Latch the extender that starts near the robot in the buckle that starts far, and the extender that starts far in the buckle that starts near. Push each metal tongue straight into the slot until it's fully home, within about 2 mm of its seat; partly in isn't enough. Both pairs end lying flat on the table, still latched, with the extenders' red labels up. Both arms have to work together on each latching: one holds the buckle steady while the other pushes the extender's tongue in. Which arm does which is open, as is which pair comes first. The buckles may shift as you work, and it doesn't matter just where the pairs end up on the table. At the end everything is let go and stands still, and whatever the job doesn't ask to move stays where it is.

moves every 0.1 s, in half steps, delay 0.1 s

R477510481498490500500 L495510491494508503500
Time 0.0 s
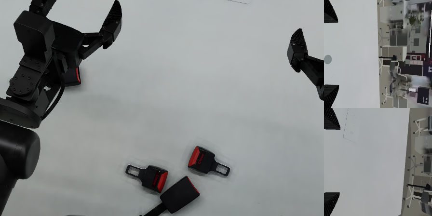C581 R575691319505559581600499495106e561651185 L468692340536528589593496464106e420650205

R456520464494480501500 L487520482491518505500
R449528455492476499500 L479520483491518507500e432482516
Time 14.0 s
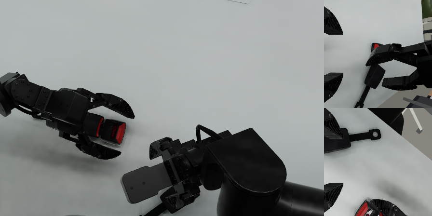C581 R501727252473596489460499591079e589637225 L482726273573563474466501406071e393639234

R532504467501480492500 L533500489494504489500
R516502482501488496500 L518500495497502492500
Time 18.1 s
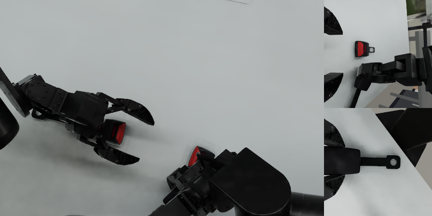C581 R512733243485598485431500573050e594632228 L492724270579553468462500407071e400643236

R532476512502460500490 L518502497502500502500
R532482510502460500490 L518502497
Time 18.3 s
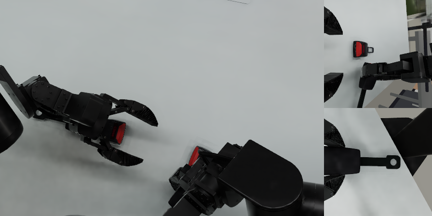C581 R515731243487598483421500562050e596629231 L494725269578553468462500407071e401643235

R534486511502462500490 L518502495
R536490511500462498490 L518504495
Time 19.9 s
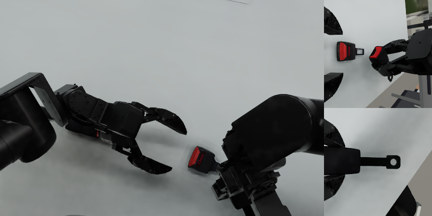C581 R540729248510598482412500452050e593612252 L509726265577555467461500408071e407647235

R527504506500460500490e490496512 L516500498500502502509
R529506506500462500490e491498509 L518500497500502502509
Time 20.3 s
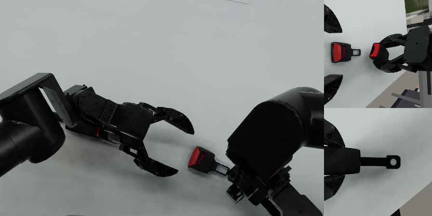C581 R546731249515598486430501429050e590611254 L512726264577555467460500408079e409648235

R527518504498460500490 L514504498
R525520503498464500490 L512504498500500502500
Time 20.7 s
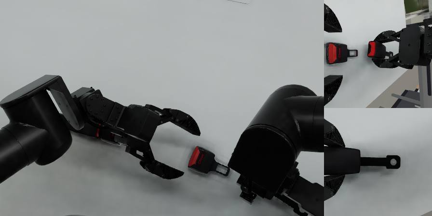C581 R551734250518598490449500414050e587611256 L515726264576555467460500408079e411648235

R506516499498490500490 L504504501
R508516497498492500490 L504504501
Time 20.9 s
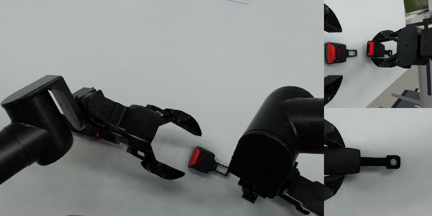C581 R551736251518598491452500412050e587611257 L515726264576555467460500408079e411649235

R506514497500494500490 L502504500
R504514497500494500490 L500504502
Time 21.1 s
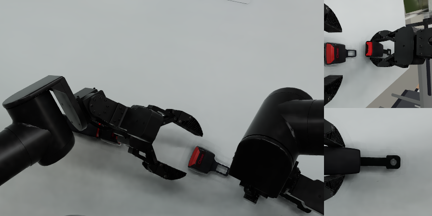C581 R552737251518598491454500411050e586611257 L516726263576555467460500408079e412649235

R504514497498494500490 L500504502
R504514497498494500490 L500504502
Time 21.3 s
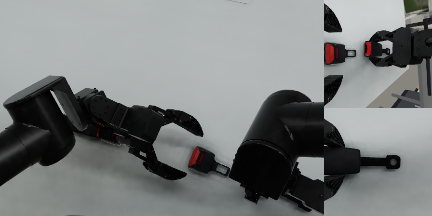C581 R553739251518598491456500410050e586612257 L516726263576555467460500408079e412649235

R502510500 L500504502
R500504498 L498504502
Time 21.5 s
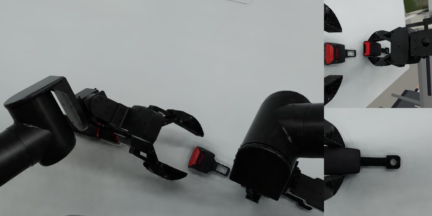C581 R553740251518598491457500409050e585612257 L516727263576555467460500408079e412649235

hold
hold
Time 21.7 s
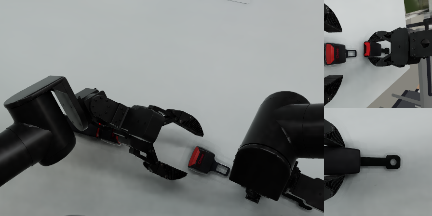C581 R553740251518598491458500409050e585612257 L516727263576556467461500408079e412649235

hold
L508518497
L513534494
L513534492
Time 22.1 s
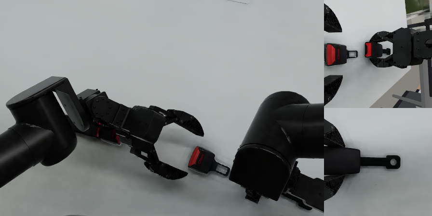C581 R553740251518598491458500409050e585612257 L517730263576556467461500408079e414650235

L509528495
L508518497
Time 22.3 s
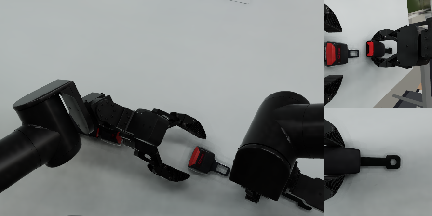C581 R553740251518598491458500409050e585612257 L518733262576556467461500408079e417650236

L508514497500500500486
L506514499500500500487
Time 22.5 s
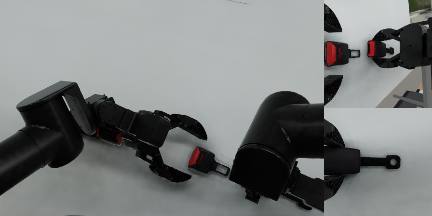C581 R553740251518598491458500409050e585612257 L519735262576556468461500408077e418651236

L506514497500502500490
L506514497
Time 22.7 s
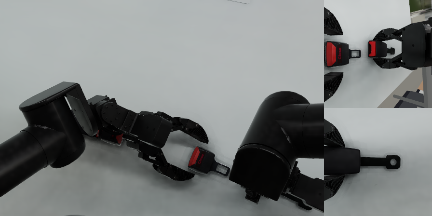C581 R553740251518598491458500409050e585612257 L519736262576556467460500408067e420651237

L506512497
L504510497
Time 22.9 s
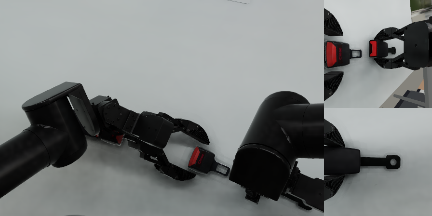C581 R553740251518598491458500409050e585612257 L520737262576556467460500408067e421651238

L502506500500500500460
L502502500500500500460
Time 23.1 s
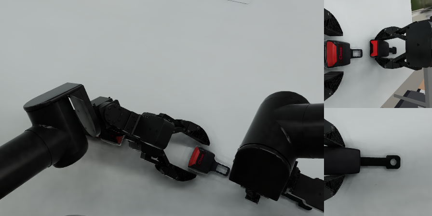C581 R553740251518598491458500409050e585612257 L520738262576556467460500408057e422651238

L502500500500500500460
L500500500500500500460
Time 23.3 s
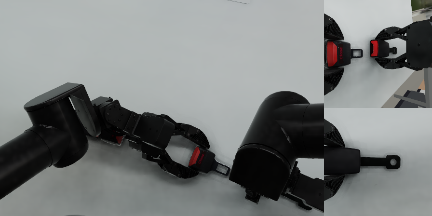C581 R553740251518598491458500409050e585612257 L520738262576556467460500408053e422651238

L500500500500500500460
L500500500500500500460
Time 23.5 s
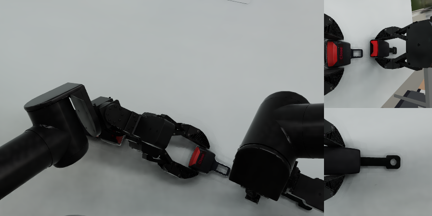C581 R553740251518598491458500409050e585612257 L520738262576556467460500408053e422651238

L512496500
L522492501500502500490
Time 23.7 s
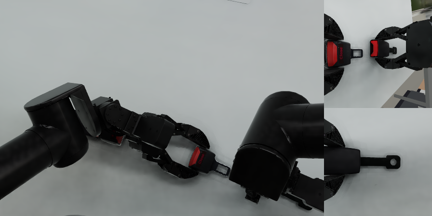C581 R553740251518598491458500409050e585612257 L521738262576556467460500408053e422651238

L525490503500504500490
L517490504
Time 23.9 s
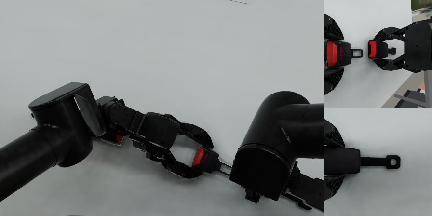C581 R553740251518598491458500409050e585612257 L523737262575556466459500409053e424651238

L514496502500502500490
L514500500
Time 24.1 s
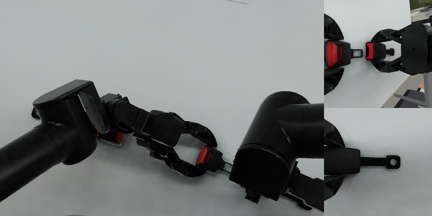C581 R553740251518598491458500409050e585612257 L525737262575556466458500409053e425651239

L516502502500504500490
L512504502e513496522
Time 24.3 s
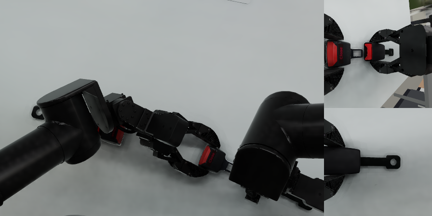C581 R553740251518598491458500409050e585612257 L526738262575556465458500409053e426651240

L514502502e511496523
L508502501
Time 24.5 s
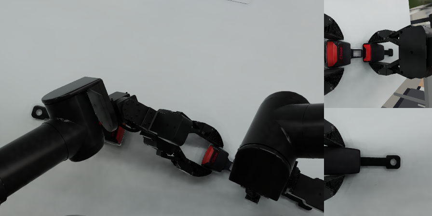C581 R553740251518598491458500409050e585612257 L528738262575556465457500410053e427651242

hold
hold
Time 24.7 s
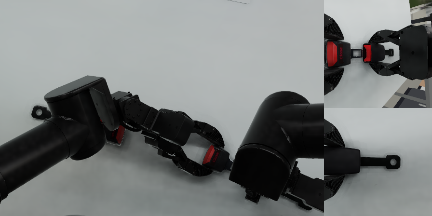C581 R553740251518598491458500409050e585612257 L528738262574557464457500410053e428651243

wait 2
L506500499500502498490
L510500497
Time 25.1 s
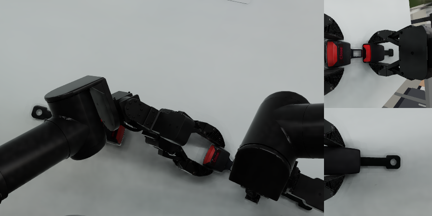C581 R553740251518598491458500409050e585612257 L528738262575556464456500410053e428651243

L517498494
L523500489
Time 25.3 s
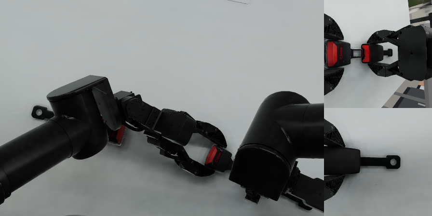C581 R553740251518598491458500409050e585612257 L530738262575556464456500410053e429651243

L521500489
L517500490
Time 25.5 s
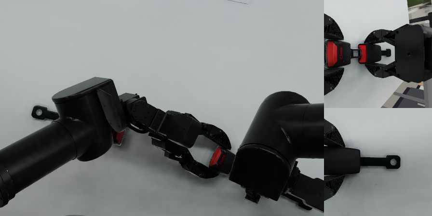C581 R553740251518598491458500409050e585612257 L532738261575556464456500410053e431651243

L513500494e502498512
L511500492e502496514
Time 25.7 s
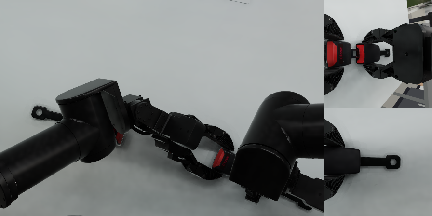C581 R553740250518598491458500409050e585612257 L534738260575556464457500410053e431651243

L509500495
L511498492
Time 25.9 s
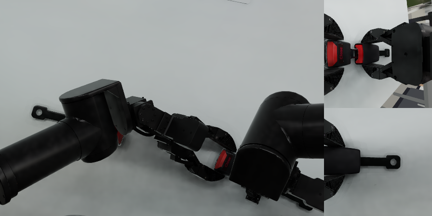C581 R553740250518598491458500409050e585612257 L534738259574556464456500410053e431651244

L513498492
L517498492
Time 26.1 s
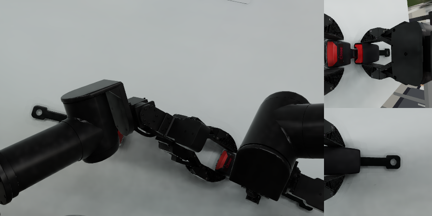C581 R553740250519598491458500409050e585612257 L535738259574556464456500410053e432651244

R496502501 L515498492
R496502501 L515498490
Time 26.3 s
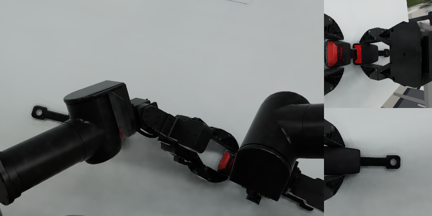C581 R553740250518598491458500409050e585613257 L537738258574556464456500410053e433651244

L513500492e506496511
L513500492e504496514
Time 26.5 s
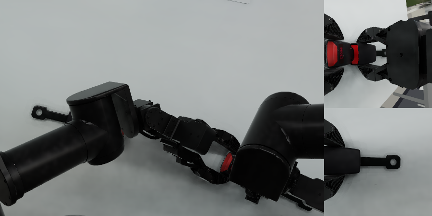C581 R553740250518598491458500409050e585613257 L538738258575556464457500410053e433651245

L505500495
L503498495
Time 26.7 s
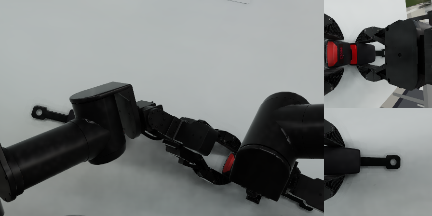C581 R553740250519598491458500409050e585613257 L538738258574556464456500410053e433651246

L503498495
L503498495
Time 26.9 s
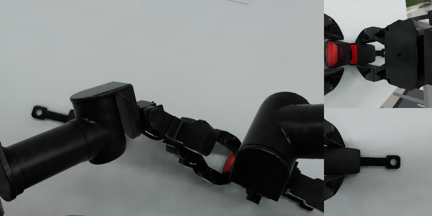C581 R553740250519598491458500409050e585613257 L538738258574556464456500410053e433651246

L503498495
L503498495
L503498495
L501500496
L501500496
L503498495
L503498495
L502498498
L502500498
R498500500500500500523 L502500498500502500520
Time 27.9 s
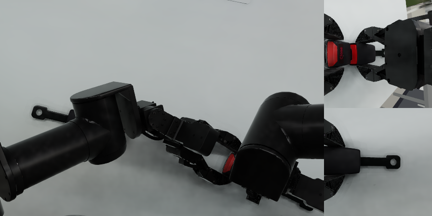C581 R553740250519598491458500409050e585613257 L538738258574556464456500410053e433651246

R498502500500500500523 L504500497500502500520
R500500500500500500520 L502500498500500500517
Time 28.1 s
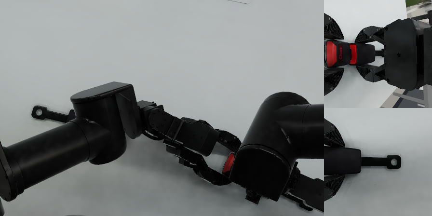C581 R552740251517598492457500410064e585613257 L540738257575556463456500410065e434651246

R510500497500500498508 L494502503500500502507
R514478496 L493480505
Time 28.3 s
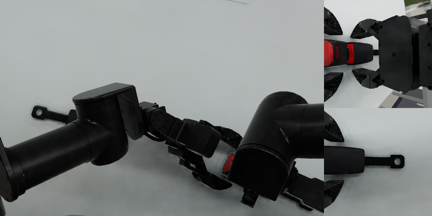C581 R552740251517598491457500410072e585612257 L539738257574556463456500410071e433651246

R514456496 L493456505
R518434497 L485434508
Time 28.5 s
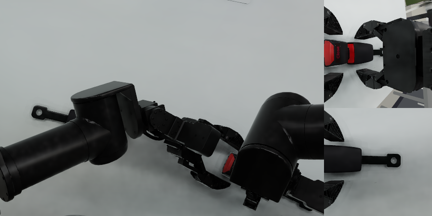C581 R553736249518598491457499410072e587610257 L538734258574557463455500410071e429651245

R523424495 L479422509e432486508
R531422492 L474420514e433482510
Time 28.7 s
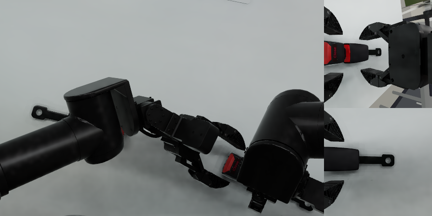C581 R555728248518598491457499410072e592605256 L536726259574556463456499410071e423649246

R533424491 L472424514
R522456497 L483454510
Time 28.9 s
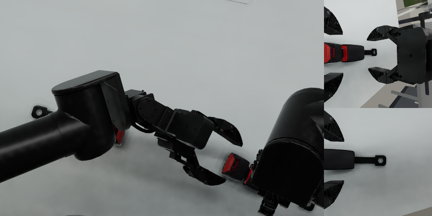C581 R559721247518598491457499410072e596601254 L533719260574556463455500410071e417648246

R508486503 L494486503
hold
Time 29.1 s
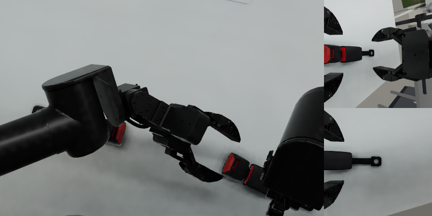C581 R559719247518598491457499410072e598599254 L532717261574556463455500410071e415647246

hold
hold
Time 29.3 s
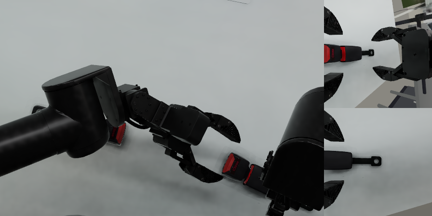C581 R559719247518598491457500410072e598599254 L532717261574556463455500410071e415647246

hold
hold
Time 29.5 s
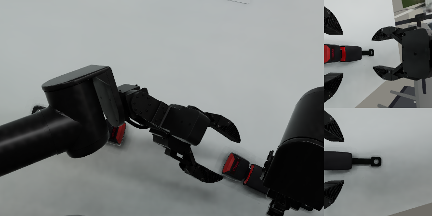C581 R559719247518598491457500410072e598599253 L532717261574556463455500410071e415647246

hold
hold
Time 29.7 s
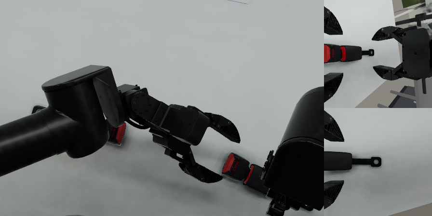C581 R559719247518598491457500410072e598599253 L532717261574556463455500410071e415647246

hold
hold
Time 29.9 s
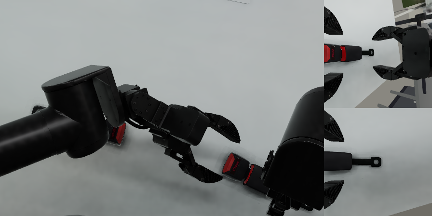C581 R559719247518598491457500410072e598599253 L532717261574556463455500410071e415647246

hold
hold
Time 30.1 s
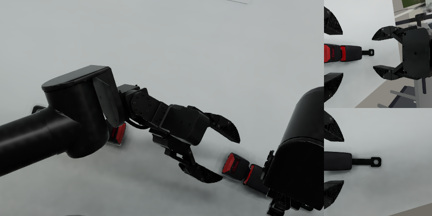C581 R560719247518598491457500410072e598599253 L532717261574556463455500410071e415647246

hold
hold
